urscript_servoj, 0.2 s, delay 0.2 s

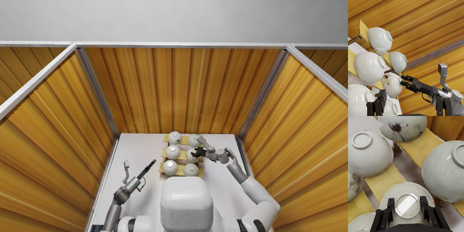R joints 36 44 -42 -98 44 47 17, 525 -97 200, 52 57 -64, 74 -67 0, 41. L joints 32 33 -13 -121 -99 28 -14, 395 186 272, 79 -61 3, -25 -28 93, 71. Camera -94 50 1219, 69 0 -72, 1 -100 0
servoj([0.6265, 0.7628, -0.7373, -1.7157, 0.7621, 0.8252, 0.2956]) # right
rq_move(111) # right
servoj([0.5658, 0.5687, -0.2187, -2.1124, -1.7331, 0.4858, -0.2477]) # left
rq_move(4) # left

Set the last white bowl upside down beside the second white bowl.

servoj([0.6277, 0.7650, -0.7360, -1.7185, 0.7635, 0.8286, 0.2952]) # right
rq_move(49) # right
rq_move(2) # left
